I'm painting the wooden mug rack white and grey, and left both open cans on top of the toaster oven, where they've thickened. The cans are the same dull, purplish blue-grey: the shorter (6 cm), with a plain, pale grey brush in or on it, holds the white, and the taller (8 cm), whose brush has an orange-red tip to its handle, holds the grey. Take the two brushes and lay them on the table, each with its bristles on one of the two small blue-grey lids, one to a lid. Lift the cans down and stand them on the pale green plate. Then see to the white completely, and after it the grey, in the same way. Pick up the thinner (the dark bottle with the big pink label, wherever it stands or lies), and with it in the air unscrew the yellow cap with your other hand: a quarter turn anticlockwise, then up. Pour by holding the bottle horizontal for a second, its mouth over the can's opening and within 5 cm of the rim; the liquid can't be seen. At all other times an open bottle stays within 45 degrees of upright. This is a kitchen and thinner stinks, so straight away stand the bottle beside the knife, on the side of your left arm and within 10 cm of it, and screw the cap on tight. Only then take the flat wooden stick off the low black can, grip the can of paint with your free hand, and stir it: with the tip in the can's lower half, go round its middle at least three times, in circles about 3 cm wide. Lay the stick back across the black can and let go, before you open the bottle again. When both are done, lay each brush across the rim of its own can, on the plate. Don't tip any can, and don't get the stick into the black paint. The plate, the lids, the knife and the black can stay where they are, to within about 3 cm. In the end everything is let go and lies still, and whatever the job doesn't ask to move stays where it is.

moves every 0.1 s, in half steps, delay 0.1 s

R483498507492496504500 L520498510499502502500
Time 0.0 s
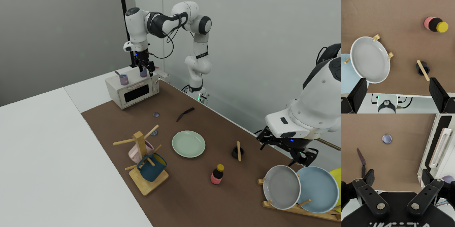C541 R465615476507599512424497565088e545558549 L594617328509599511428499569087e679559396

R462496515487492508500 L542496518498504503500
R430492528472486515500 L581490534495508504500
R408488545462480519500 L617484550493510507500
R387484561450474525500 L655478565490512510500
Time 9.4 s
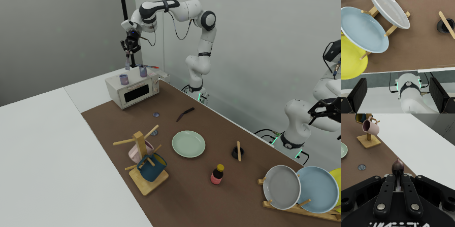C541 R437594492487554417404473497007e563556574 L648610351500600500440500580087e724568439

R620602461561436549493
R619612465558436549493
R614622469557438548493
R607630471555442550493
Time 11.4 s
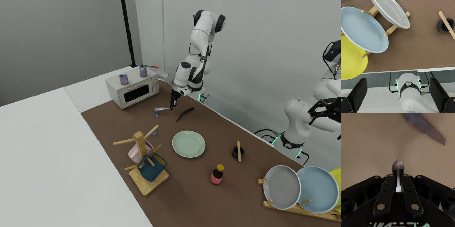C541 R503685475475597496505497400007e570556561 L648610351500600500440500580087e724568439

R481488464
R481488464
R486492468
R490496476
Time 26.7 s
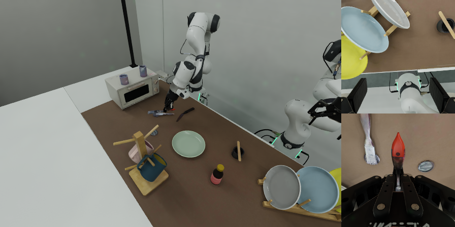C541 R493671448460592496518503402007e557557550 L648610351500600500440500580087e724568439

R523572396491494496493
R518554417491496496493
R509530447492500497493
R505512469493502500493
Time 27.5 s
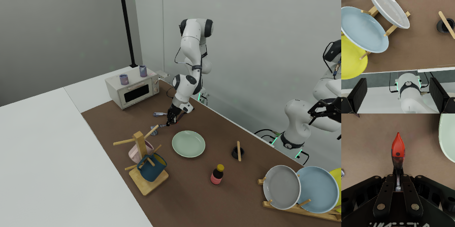C541 R497684431463593491524501403007e545562535 L648610351500600500440500580087e724568439

R502500497494504501493
hold
hold
R502502504
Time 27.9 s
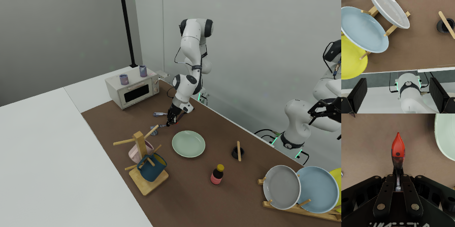C541 R497683430462592490523499403007e545562535 L648610351500600500440500580087e724568439

R504502505
R504502505
R501502506
R501500506
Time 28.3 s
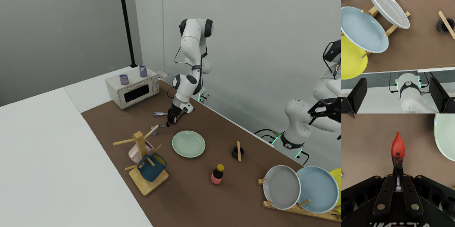C541 R498684431463592490523498403007e545562535 L648610351500600500440500580087e724568439

R500500503
hold
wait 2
R499512502503500502493
R497528500506500502493
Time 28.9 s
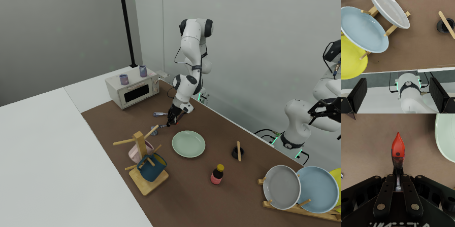C541 R498684431463592490523498403007e545562535 L648610351500600500440500580087e724568439

R499540502508500503493
R500550497509500501493
R501548496509500501493
R499542494507500500493
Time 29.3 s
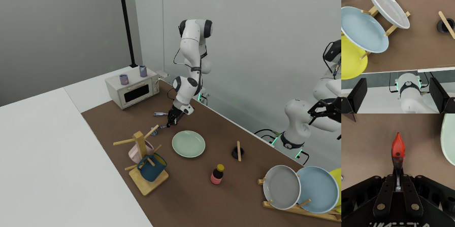C541 R498688432461592491523501403007e543563533 L648610351500600500440500580087e724568439

R494528491
R491514489
R491506486
R491504486
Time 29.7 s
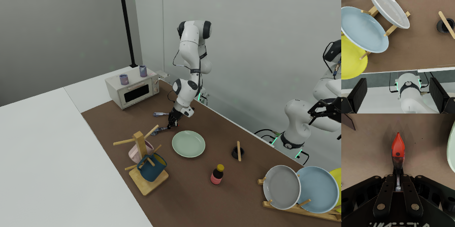C541 R499692433461592493524502403007e542564532 L648610351500600500440500580087e724568439

R491504486
R491504486
R492504487
R494506491
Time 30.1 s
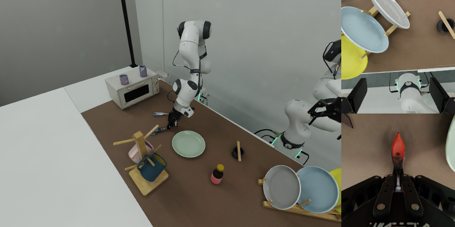C541 R498692432461592492524502403007e542564531 L648610351500600500440500580087e724568439

R496504495
hold
hold
R500498503
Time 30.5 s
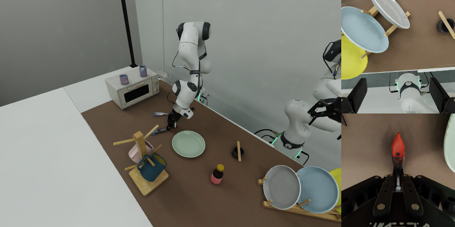C541 R498693430461592494523503403007e541565529 L648610351500600500440500580087e724568439

R500496503
R500496503
R500496503
R500496503
R500496503
R500496503
R500496503
R500496503500500500540
R500496503500500500540
R500496503500500500540
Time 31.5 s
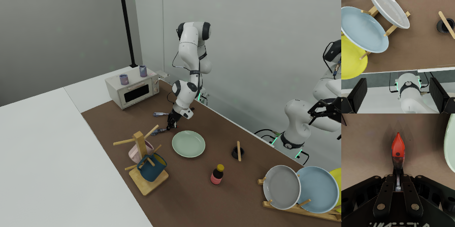C541 R497693430461592494523503403013e541565529 L648610351500600500440500580087e724568439

R500496503500500500540
R500496503500500500540
R502498504500500500540
R502498504500500500527
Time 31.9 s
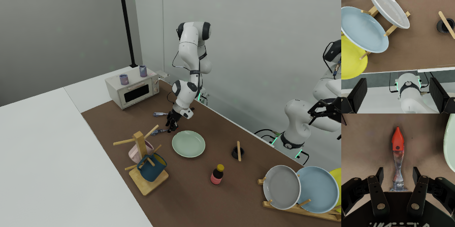C541 R497692430461592494523503403064e541565529 L648610351500600500440500580087e724568439

R502500504500500500515
R502502504
R502502504
R502502504
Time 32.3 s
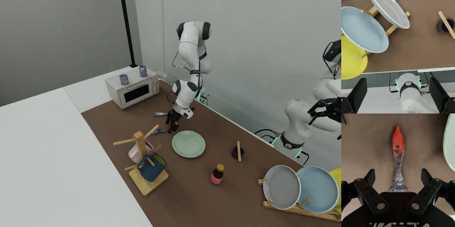C541 R497692430461592494523503403085e541565530 L648610351500600500440500580087e724568439

R502502504
R502502504
R502502504
hold
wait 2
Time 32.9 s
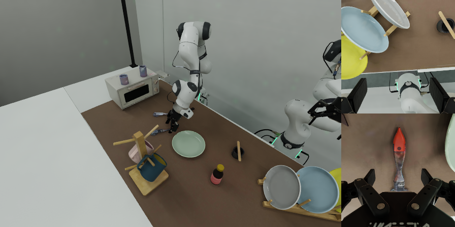C541 R498693431461592494523504403085e541565530 L648610351500600500440500580087e724568439

hold
R507480500
R516462502
R515436521500506497500
R511416543500510497500
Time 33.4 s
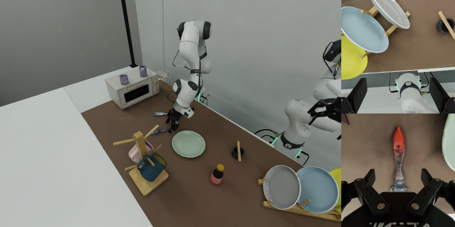C541 R498690431460592493523503403085e542564532 L648610351500600500440500580087e724568439

R485404583502520497500
R460402617501528498500
R441404640500534497500
R434406650500536497500
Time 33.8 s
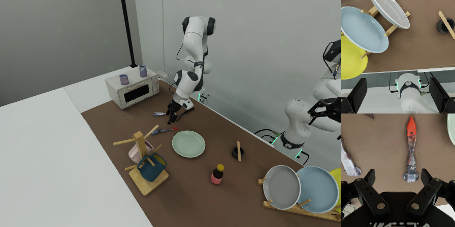C541 R496677440460592498511502401085e550559541 L648610351500600500440500580087e724568439

R433408651499536494500
R435410648499538494500
R437410642496538495500
R439412639496536495500
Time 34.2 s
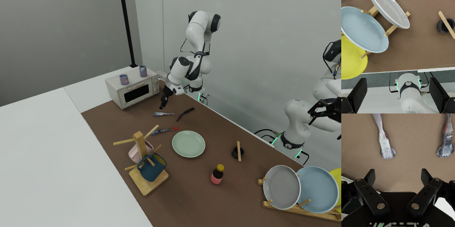C541 R484663463461592506490502401085e561556556 L648610351500600500440500580087e724568439

R441412637496536495500
R439412636497536493500
R440412634496536492500
R440412632495536494500
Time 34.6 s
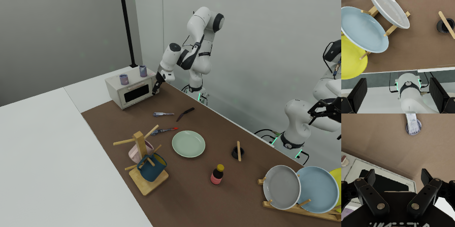C541 R473650484463592514469501405085e569556566 L648610351500600500440500580087e724568439

R436410629495536494500
R434406625495536494500
R433404620496536492500
R431406616496534492500
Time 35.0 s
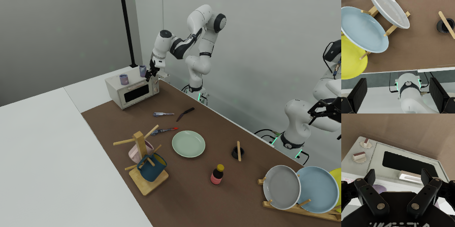C541 R464637506467592520449500414085e575557572 L648610351500600500440500580087e724568439

R436416599496530492500
R441426586495526494500
R453442562495518494500
R461454544496514495500
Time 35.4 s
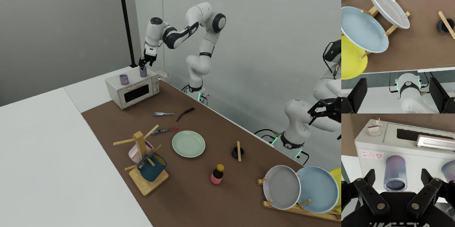C541 R456626524472593523434499424085e576557574 L648610351500600500440500580087e724568439

R473472520497506493500
R480484503499502494500
R485492494499498494500
R485494489499496494500
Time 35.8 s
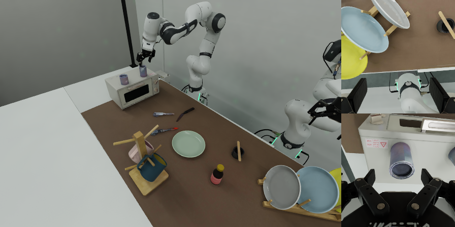C541 R453622529473593524430499428085e576557574 L648610351500600500440500580087e724568439

R485496489499496494500
R485496489499496494500
R485496489499498494500
R487498491
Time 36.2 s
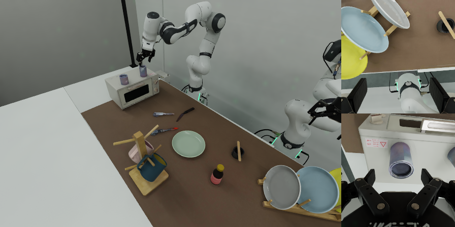C541 R453621529474594524431499428085e576557573 L648610351500600500440500580087e724568439

R489500495
R492502497
hold
hold
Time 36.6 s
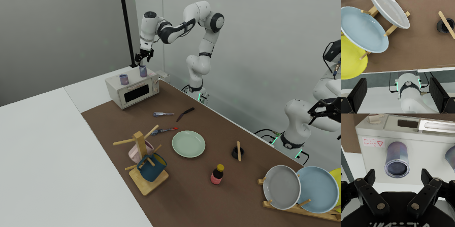C541 R451621528476594524431500427085e573557572 L648610351500600500440500580087e724568439

R506498502
R506498502
R506498502
R506498502
R506498502
R506498502
R506498502
R501516506
R496536512
R491556516
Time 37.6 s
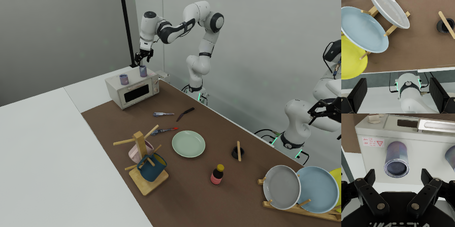C541 R451621528476594524431501428085e573557571 L648610351500600500440500580087e724568439

R484572518
R481568516
R481560513
R481540509
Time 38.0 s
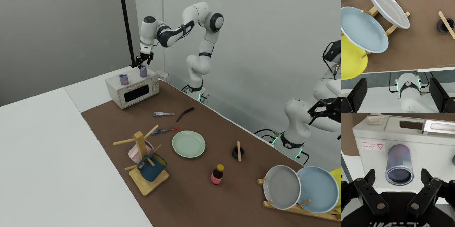C541 R451629530477595523431501428085e573557572 L648610351500600500440500580087e724568439

R482526504
R482516502
R482512502
R482512502
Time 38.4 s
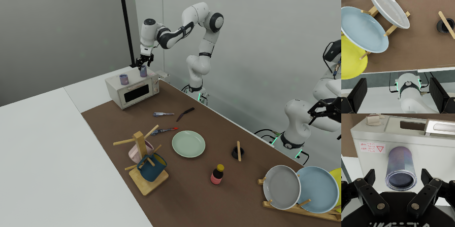C541 R451631531477595522431501428085e572557572 L648610351500600500440500580087e724568439

R483512503
R488512503
R492508501
R496502502
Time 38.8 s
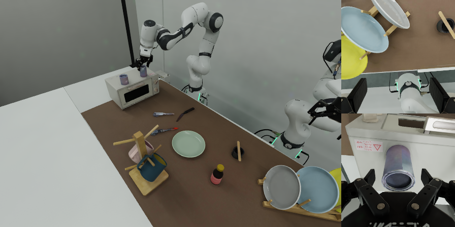C541 R449633531476594523432500427085e572556571 L648610351500600500440500580087e724568439

R498498499
R500496500
R501496498
R501496498
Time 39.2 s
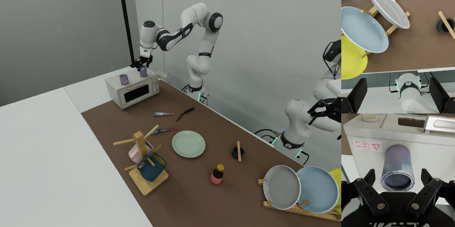C541 R448633531476594524432500427085e571556571 L648610351500600500440500580087e724568439

R501496498
R501496498
R501496498
R501496498
R501496498
R501496498500500500460
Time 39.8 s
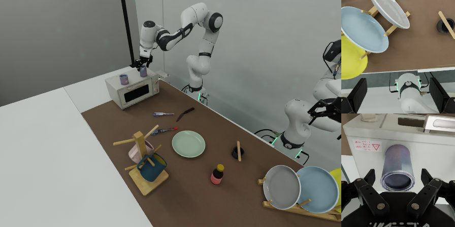C541 R448633531476594524431500428085e571556571 L648610351500600500440500580087e724568439

R501496498500500500460
R501496498500500500460
R503498500500500500460
R503498500500500500460
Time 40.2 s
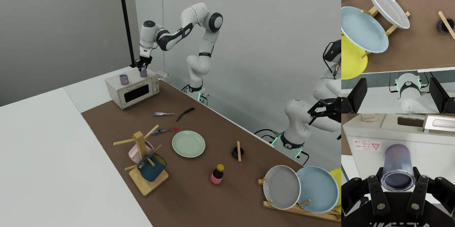C541 R448633531475594523431500428057e571556571 L648610351500600500440500580087e724568439

R503498500500500500460
R503498500500500500460
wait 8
R502478501
R502458501
